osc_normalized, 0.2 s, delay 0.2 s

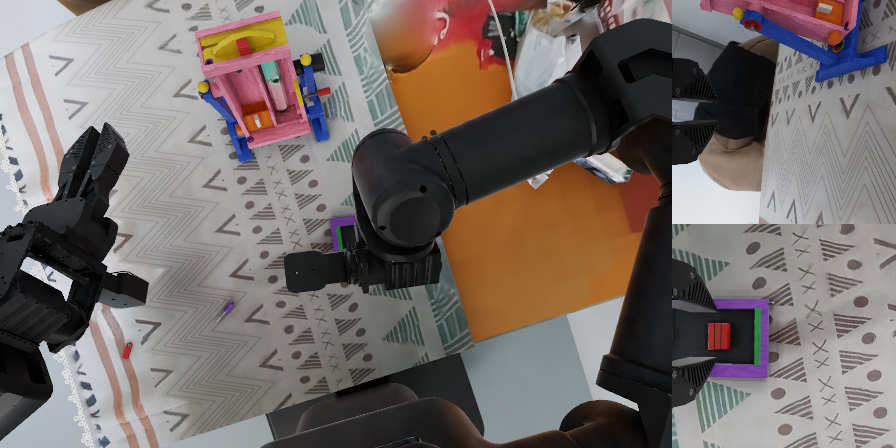R 216 -101 73, -1 2 -100, 98 -18 -1, 44. L 465 196 230, 80 -23 -55, 13 97 -22, 18. Camera 271 -55 808, -1 -1 -100, -31 -95 1

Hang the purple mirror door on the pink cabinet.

[-0.006, -0.002, -0.010, -0.002, 0.003, 0.000, 0.16, 0.000, 0.000, 0.000, 0.000, 0.000, 0.000, 0.65]
